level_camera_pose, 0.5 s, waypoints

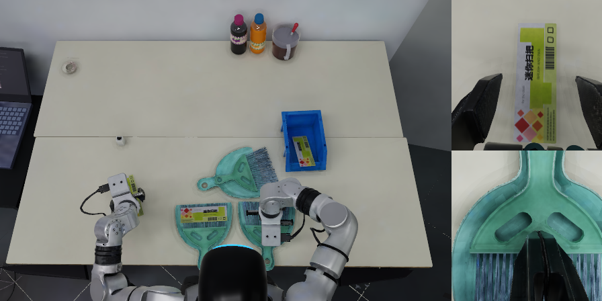R 98 1091 248, 1 96 -27, -100 1 2, 0. L -305 1074 350, -21 77 60, 95 0 32, 64. Camera 1117, -2 91 41, 100 2 0
R524773312501596473400501502000 L424769338479577560595500532064

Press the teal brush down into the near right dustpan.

R524770312501596473400501501000 L423774338480577560595500532064
